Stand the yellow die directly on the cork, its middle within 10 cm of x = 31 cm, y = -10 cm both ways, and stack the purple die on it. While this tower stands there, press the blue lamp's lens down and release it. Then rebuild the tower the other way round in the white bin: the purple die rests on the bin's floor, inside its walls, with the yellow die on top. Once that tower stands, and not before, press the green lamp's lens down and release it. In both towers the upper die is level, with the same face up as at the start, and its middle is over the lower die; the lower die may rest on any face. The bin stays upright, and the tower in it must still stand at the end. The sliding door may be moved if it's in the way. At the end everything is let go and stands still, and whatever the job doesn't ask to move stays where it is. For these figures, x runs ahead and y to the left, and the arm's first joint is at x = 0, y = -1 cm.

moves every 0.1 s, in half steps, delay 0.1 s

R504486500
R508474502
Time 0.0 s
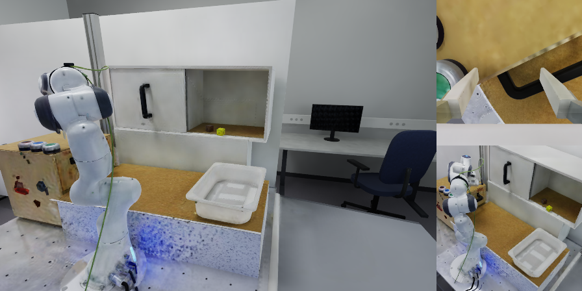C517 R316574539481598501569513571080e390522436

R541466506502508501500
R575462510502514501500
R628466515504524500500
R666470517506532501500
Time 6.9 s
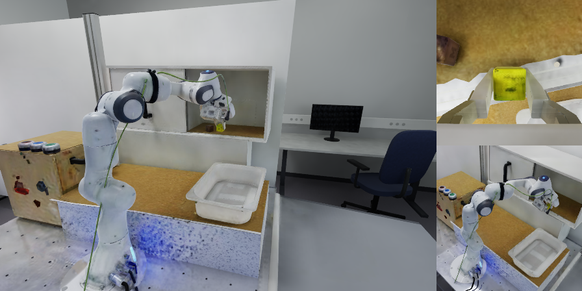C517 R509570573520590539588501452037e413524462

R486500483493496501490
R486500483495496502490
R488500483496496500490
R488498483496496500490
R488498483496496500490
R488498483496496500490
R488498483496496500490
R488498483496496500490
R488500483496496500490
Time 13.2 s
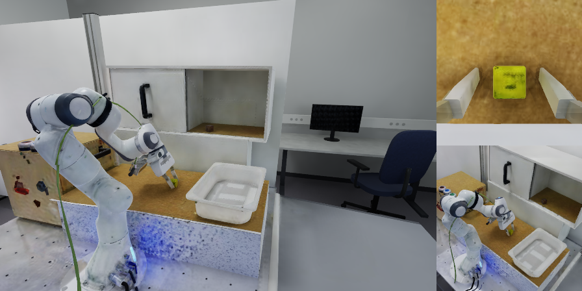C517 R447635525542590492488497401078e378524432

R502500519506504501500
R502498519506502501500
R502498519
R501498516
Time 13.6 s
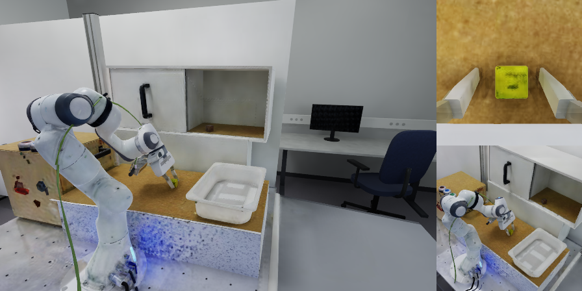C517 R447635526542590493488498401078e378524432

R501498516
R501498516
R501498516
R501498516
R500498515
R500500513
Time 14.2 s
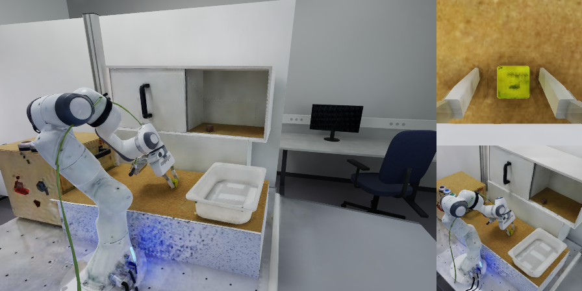C517 R447635526542590494488499401078e378524432

R499500511
R500498509
R500498509
R500498509
R500498509
R500498509
R501478507
R501460507
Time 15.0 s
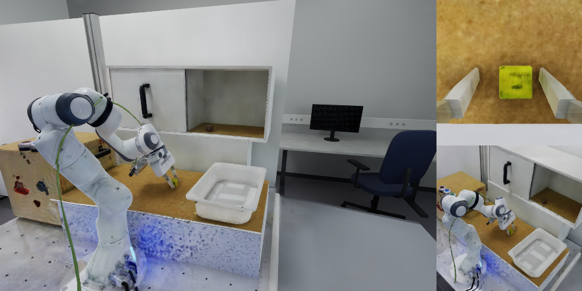C517 R447635527542591495488500401078e378524432

R505428509500506504500
R508402506500512509500
R519380516502528523500
R529368527507540538500
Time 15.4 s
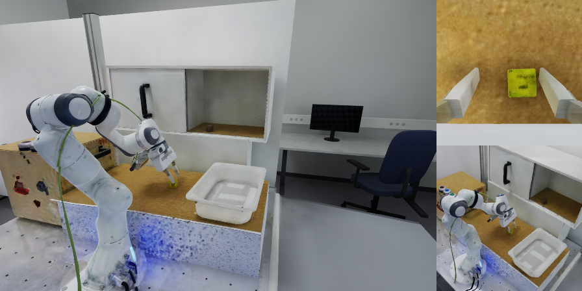C517 R449627529541591494483501401078e378524432

R539366540512552550490
R547370550517558559490
R552380559522560563494
R554386565526560563500
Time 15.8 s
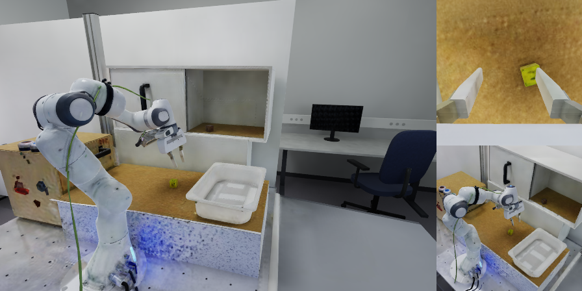C517 R454607534521598495457505410069e382523434

R556390570533560562500
R555388572536560561500
R555388576543556560500
R558386580546552557500
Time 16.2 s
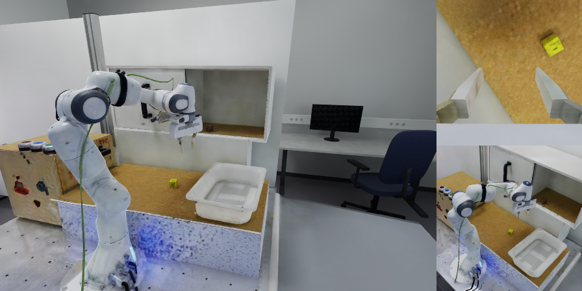C517 R464591543494599513430505428068e391521441

R567392593551542552500
R576396602552532549500
R587410617546510543500
R598422631540492538500
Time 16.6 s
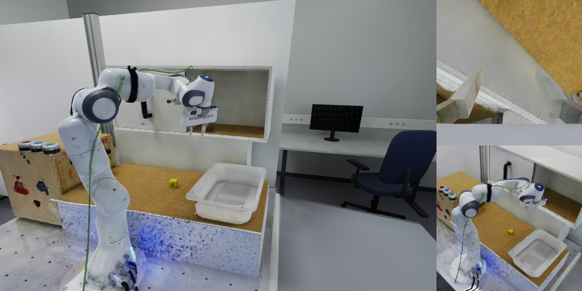C517 R475575555478588542415504447068e401521447

R601442635530472531500
R603456638521460525500
R592472624516456518500
R580480612511458514500
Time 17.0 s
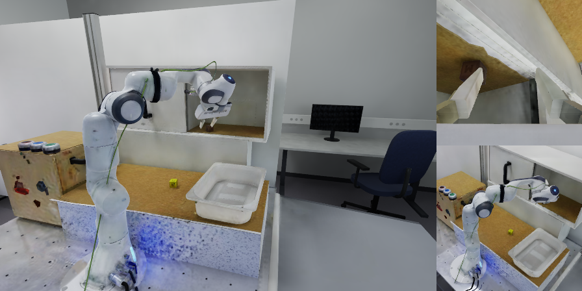C517 R489566572463576553419501442068e419526462

R558484589508464510500
R538486570506470507500
R516492551505478504500
R499496539504482502500
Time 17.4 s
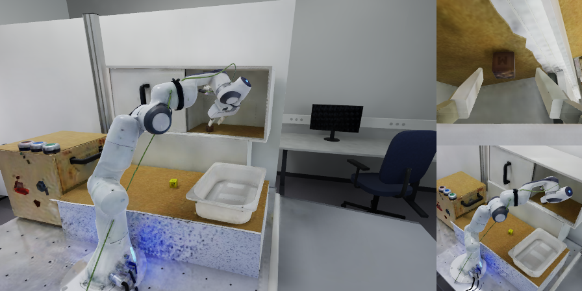C517 R498566584452572550428500431068e437538477

R487498527501488503500
R480498519501490503500
R480496510500492504500
R480496506500494504500
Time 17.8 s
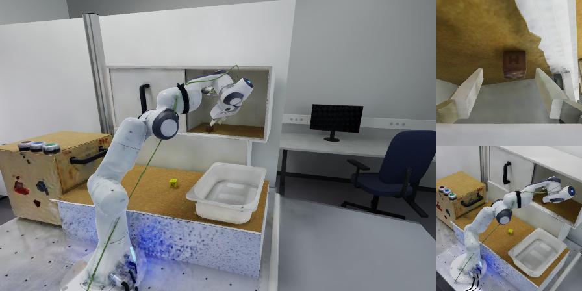C517 R500566588450572549430501428068e442544481

R480496504500494504500
R481496502500494504500
R481496502500494504500
R481496502500494504500
R479496502500494504500
R479496502500494504500
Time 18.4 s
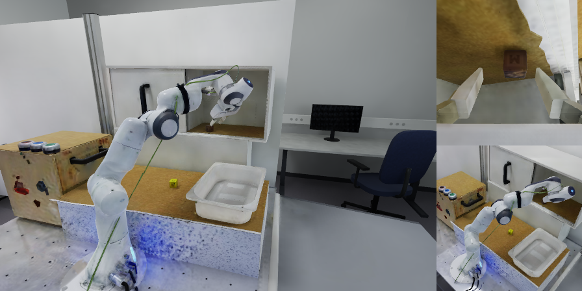C517 R499566588450571549431501428068e442544481

R483498503498496504500
R485498504
R485498504
R487498505
R487500505
R487500505
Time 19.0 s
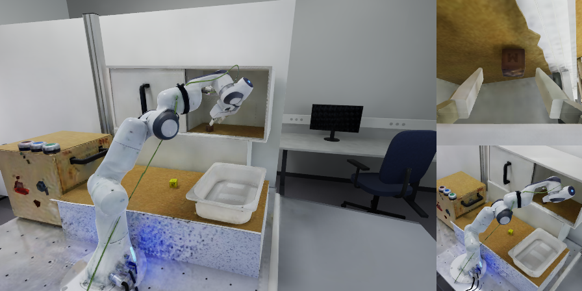C517 R499566588450571549431501427068e443544481

R486500502
R486500502
R486498502
R486498502
R486498502
R486498502
R486498502
R488498503
R491500505
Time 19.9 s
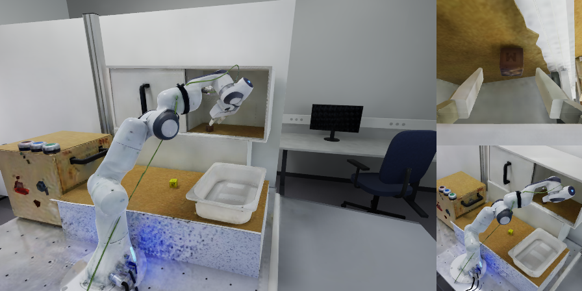C517 R498566588448571548432500427068e443544482

R496502505
hold
hold
hold
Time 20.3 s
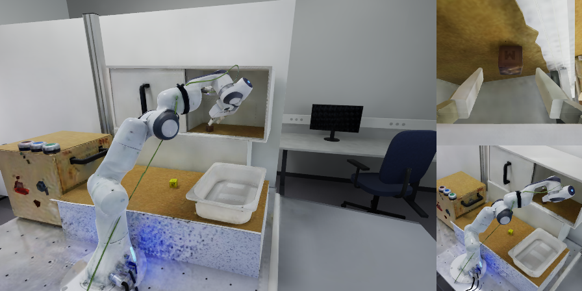C517 R497566588448571548432500426068e443545482

hold
hold
hold
R493510506
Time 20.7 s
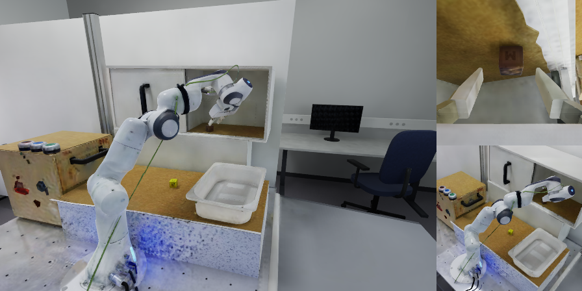C517 R497566588448571548432499427068e443545482

R485520513
R473536525
R465552532
R465554532
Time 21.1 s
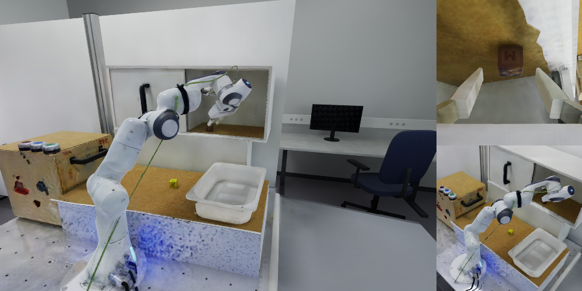C517 R495568590447571547433499426068e442545483

R467550524
R473538512
R479526502
R486512491504500495460
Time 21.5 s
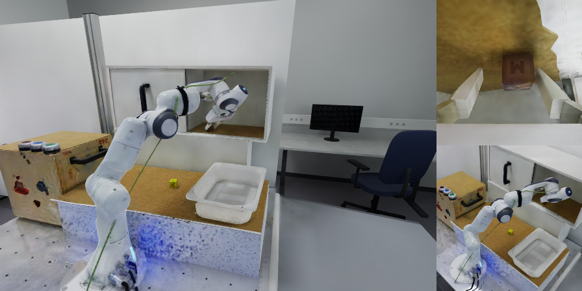C517 R491575596446571546432497426068e440545485

R493502486504500495460
R501490478504500495460
R509482476504500495465
R514474469504498495465
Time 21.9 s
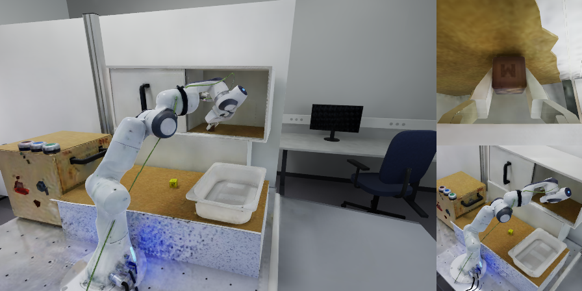C517 R491575596447571547432497427037e439544484

R519466465504498495465
R515470467
R513474473
R504484482
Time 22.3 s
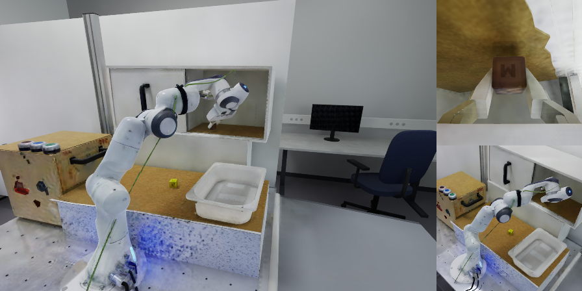C517 R494571593448571548431498427037e440543483

R500492487
R498496490
R497498492
R497498492
R497498492
R497498492
R497498492
R497498492
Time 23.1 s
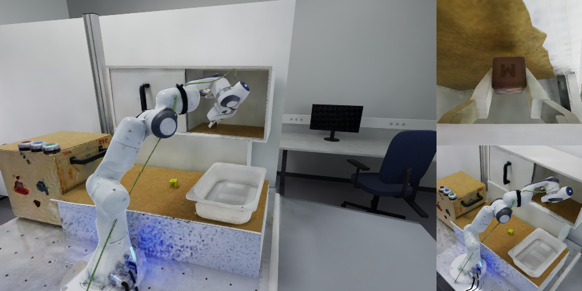C517 R494570592448571548432499427037e440543483

R497498492
R497498492
R496498494
R495500496
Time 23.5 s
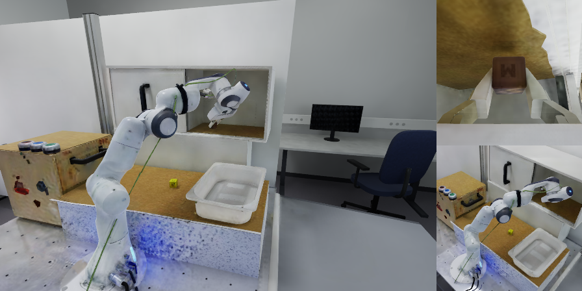C517 R495570592448571548432500426037e440543483

R495502496
R496504498
R496504498
R496506498
R496506498
R497506497
R497506497
R497506497
R497504497
R496504498
R496504498
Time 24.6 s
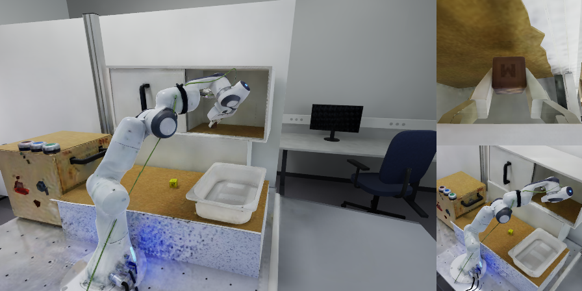C517 R494569591448571548433500426037e440543482

R498504499
R499504497
R499504497
R488500483500498500490
R478494468500494500490
R452486432498488499490
R432480400498484499490
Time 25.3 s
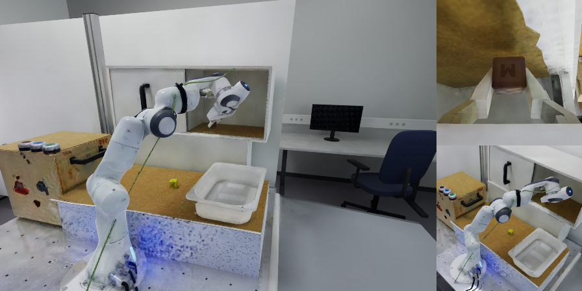C517 R493569589447570547434500425037e439541481

R406488366498478499490
R389498345498476499490
R377532337498476499490
R374562338498476499490
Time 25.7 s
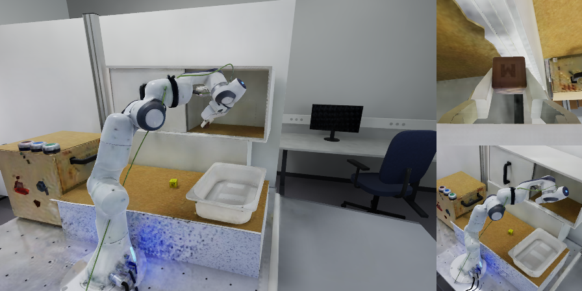C517 R481566573441570540444500417037e430532471

R376600348500478500490
R382624359501480498490
R392642371501480498490
R402652382503480495490
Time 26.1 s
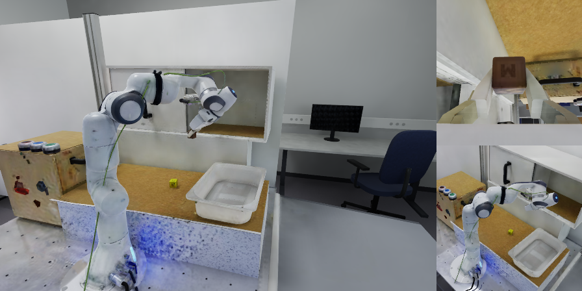C517 R464578552435570530457498410037e415524458

R410654390503474495490
R419652394503470493490
R431642406503468493490
R440630419504468491490
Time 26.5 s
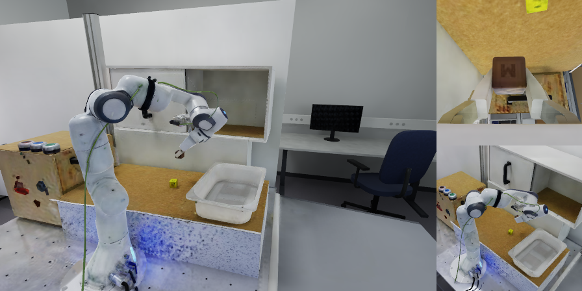C517 R449601535429568519471497404037e407521451

R463608447504476491490
R482592472504484491490
R502566492502492490490
R514550504502498490490
